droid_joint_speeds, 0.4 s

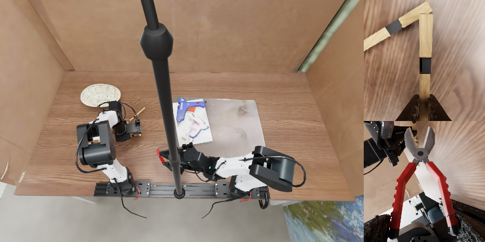R joints 70 74 15 35 -3 109, 116 85 127, 27 89 -38, -44 -23 -87, 58. L joints 12 93 48 -41 0 84, 264 305 38, 7 2 -100, -95 -31 -7, 7. Camera -173 -12 991, 49 2 -87, 1 -100 -1

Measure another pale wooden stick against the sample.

[0.00, 0.00, 0.00, 0.00, 0.00, 0.00, 0.39, -0.77, 0.39, 0.58, -0.22, 0.00, 0.01, 1.00]
